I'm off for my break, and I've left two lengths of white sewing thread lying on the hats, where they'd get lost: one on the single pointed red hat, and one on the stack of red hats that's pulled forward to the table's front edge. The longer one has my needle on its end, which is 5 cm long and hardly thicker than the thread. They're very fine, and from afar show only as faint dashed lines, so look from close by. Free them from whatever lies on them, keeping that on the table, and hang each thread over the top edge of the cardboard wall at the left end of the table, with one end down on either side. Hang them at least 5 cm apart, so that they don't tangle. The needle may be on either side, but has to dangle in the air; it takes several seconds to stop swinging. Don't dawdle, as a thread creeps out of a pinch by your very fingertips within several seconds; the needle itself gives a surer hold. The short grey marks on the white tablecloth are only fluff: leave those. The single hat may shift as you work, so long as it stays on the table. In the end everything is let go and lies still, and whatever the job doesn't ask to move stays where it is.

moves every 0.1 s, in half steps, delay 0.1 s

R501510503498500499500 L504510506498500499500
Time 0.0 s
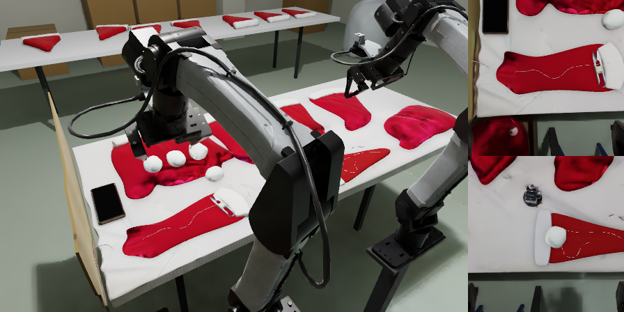C535 R586586447476587543587499550098 L467587380478588542588499548098

R499522506494502498500 L508520512496498498500
R497552516489502495500 L519544528492496494491
R498574525483504493500 L526560541488494493491
R499610532475506487495 L535590556480490487486
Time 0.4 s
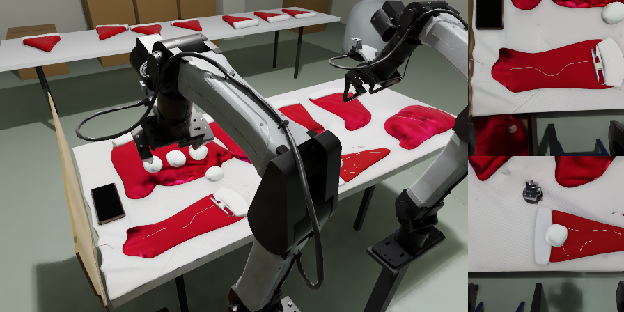C535 R586591448477589540587500550098 L470592383481590539588499547092

R501632539470508485495 L539612567476484485490
R503646543466512483495 L543626573472480484486
R505648544467512481500 L546628572472478484490
R505636539468512482500 L546626572472478484485
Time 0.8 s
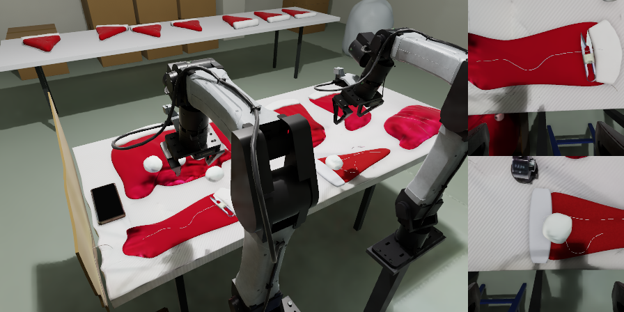C535 R585614455485596524588502548092 L478612394489596524587498549073

R505624535472512484500 L547624572471478486489
R505600528478510486500 L544616569475480487487
R505582524483510488500 L543606566479480489492
R506554518489508491500 L533578560486482492492
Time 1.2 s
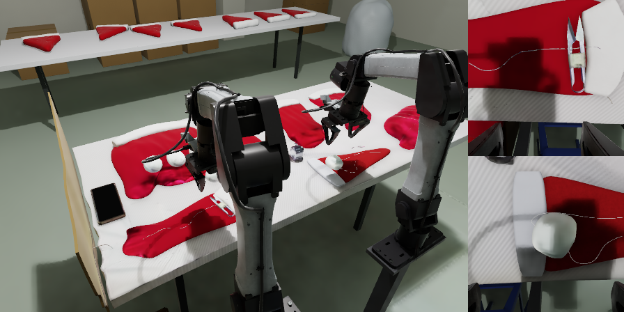C535 R585634460494599508590502544092 L486635405497600505584500555054

R505538513492508492500 L527554559492486492495
R505520509497506497500 L518526555500488496500
R505508509 L512512549503492497500
R504502506 L508500536507494499500
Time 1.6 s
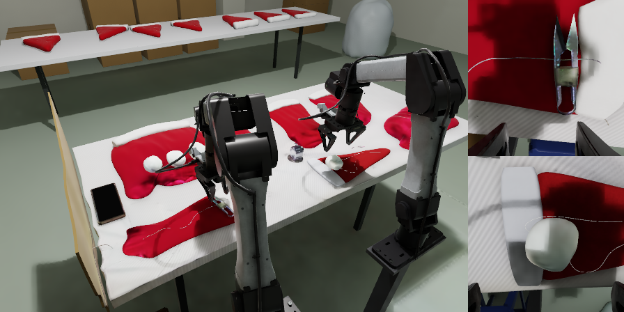C535 R585640461497600503590502543092 L490647410500600494580504559048

R504502506 L507492529509496499500
R504502506 L506488527509498499500
R504502506 L506488527509498499500
R505502504 L504488526509500499500
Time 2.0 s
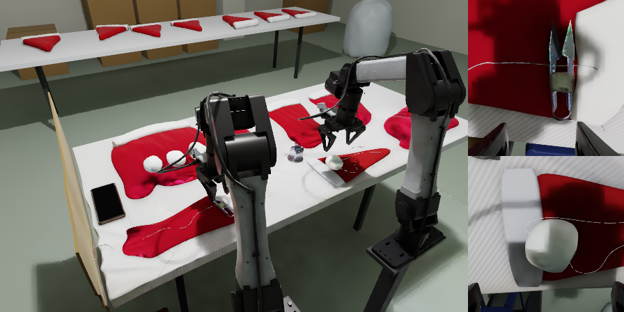C535 R585640462496600504590502543092 L490647411500600493579504561048

R503502503 L504488526509500499500
L505492519507500499500
L503496512
L502500505
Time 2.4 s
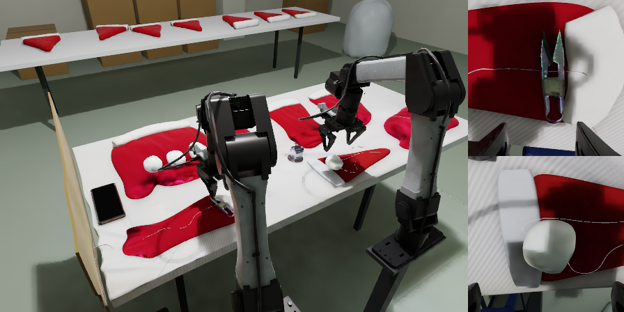C535 R586641462497600504591501541092 L491646413500600497579502561048

hold
hold
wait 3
R502508501 L501510503
R502516501 L503520503
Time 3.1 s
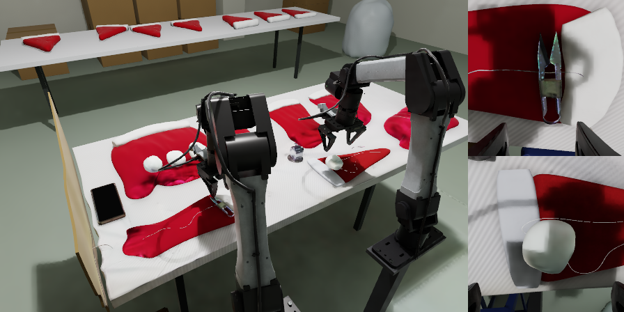C535 R586641462497600504591501541092 L491646414500600498579501561048

R505536498 L506540502
R508554491 L507558494496498498500
R508562486493500497500 L507562483490498498500
R506562485493500497500 L510560472486498496500
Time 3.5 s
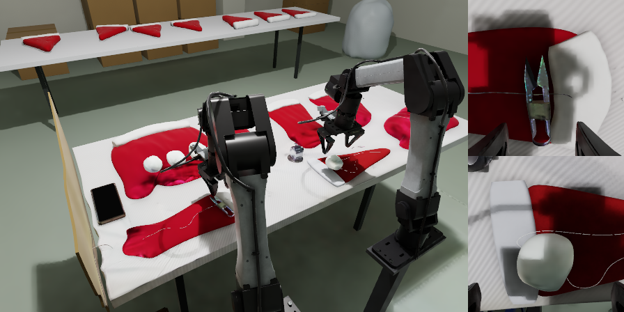C535 R586646464496600506591501540092 L491650418499600502579499561048

R504558486 L507550473490498498500
R504556486 L507544475492498499500
R504544485 L505542472490498498500
R504534486 L505540472490500498500
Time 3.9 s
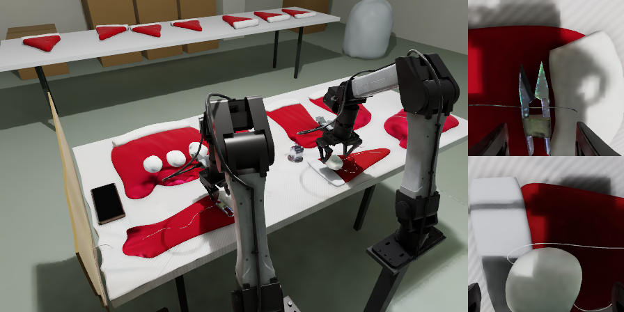C535 R586655464497600506592501540092 L491656418500600502579499562048

R503520488 L505532472490500498500
R502512490 L505524474490500498500
R503510488496498498460 L505520474492500499466
R503508488496498498460 L505518474492500499466
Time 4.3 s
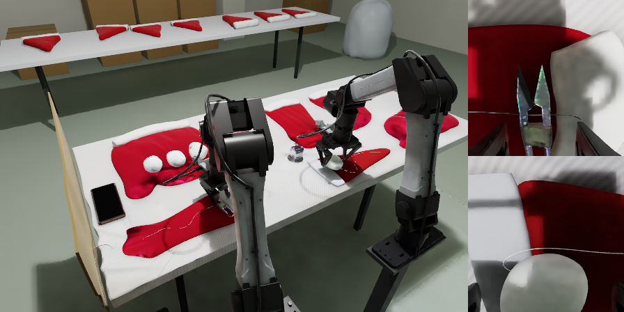C535 R586657463497600505592501540081 L491659418500600501578500562039

R503508488496498498477 L505518474492500499484
R502508490496498498494 L505516474492500499500
R501506492 L504512480494500499500
R501506494 L504508486
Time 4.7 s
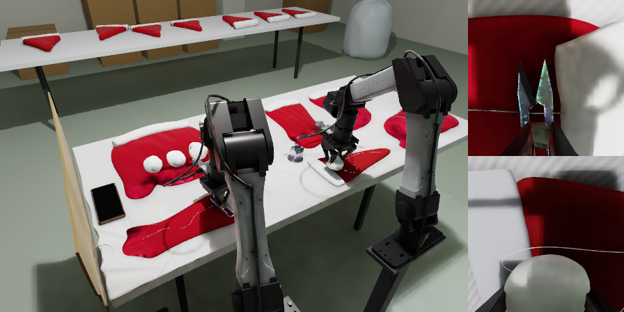C535 R586657463497600505592501540047 L492660417500600499579500562014

R501504494 L503506488
R500504496 L503506488
L502504490
L501504492
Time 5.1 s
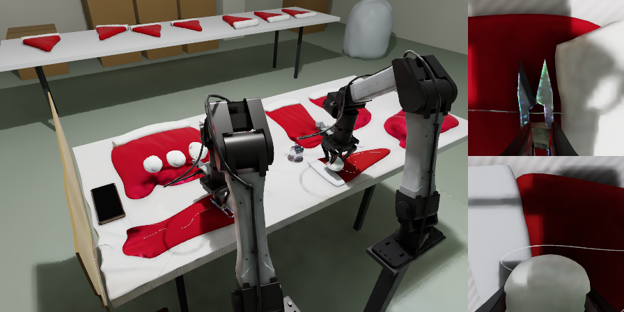C535 R587658462498600504592501540047 L492660416500600499579500562014

L501502494
L502502496
R501492498 L501492498
R501482498 L501482498
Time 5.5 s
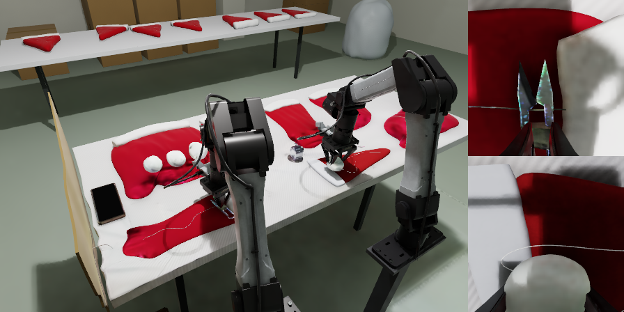C535 R587658462498600504591501540047 L492661416500600499578501562014

R501460503 L497460501
R499440508 L494442508
R501426533509500504500 L477428527508500501500
R504420556515500506500 L461416551518500503500
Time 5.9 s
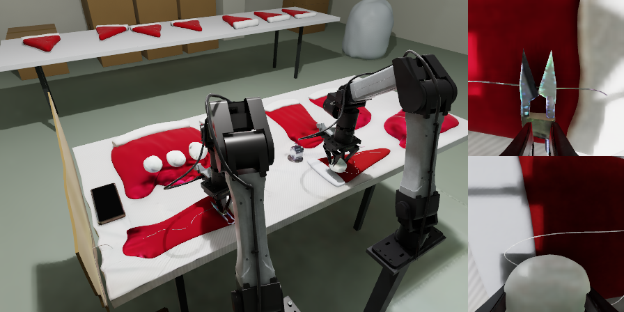C535 R588656459500600497591501541047 L494659410502599489579505562014

R506430557515502506500 L457426555522500505500
R506448548513502506500 L457442545520500504500
R499466532509500504500 L467456536516502503500
R497476523507500503500 L474462535516502503500
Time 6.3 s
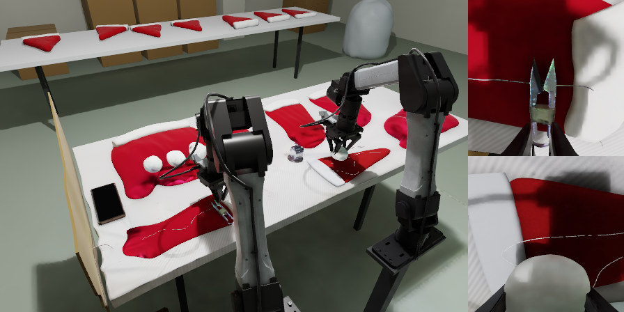C535 R589648465499600501592501540047 L491653413502600491578504562014

R497478518507500503500 L479466534515502504500
R497478518507500503500 L479466534514502504500
R497478518507500503500 L480466533514502504500
R497476518507500503500 L479468534515502504500
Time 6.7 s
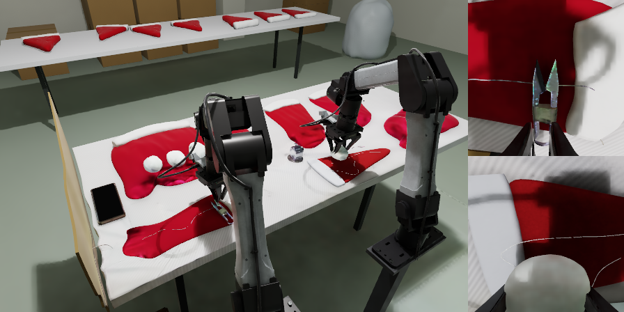C535 R589648465499600501591501541047 L490652413502600492578503562014

R497480516506500502500 L483478525512502503500
R500486511 L489484515506500501500
R500492504 L493488510
R499496502 L498494506
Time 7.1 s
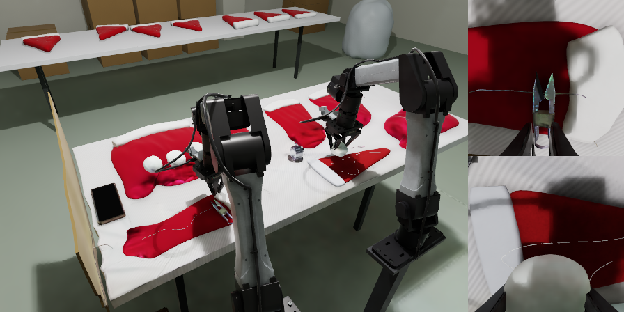C535 R589646467498600504591500541047 L488649416501600496579502562014

R498498499
hold
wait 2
R502500510502506501500 L505506493502502501510
R507500518502514501500 L511512489500504500510
